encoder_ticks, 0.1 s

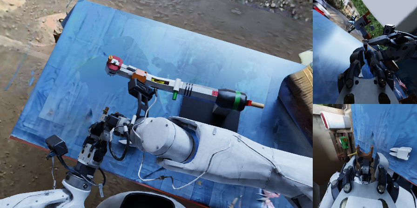R joints 1 -67 -8 -105 80 36 -9, 378 143 167, 25 70 -67, -6 -68 -73, 53. L joints 70 -34 -13 -120 4 15 64, 361 158 155, 97 -23 12, -24 -69 68, 7. Camera 232 -15 857, 30 5 -95, 17 -98 0
2059,1286,1958,853,2955,2458,1948,53,2850,1665,1899,682,2092,2219,2779,7

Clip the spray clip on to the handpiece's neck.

2084,1349,1974,787,2974,2478,1951,57,2850,1665,1899,682,2092,2219,2779,0
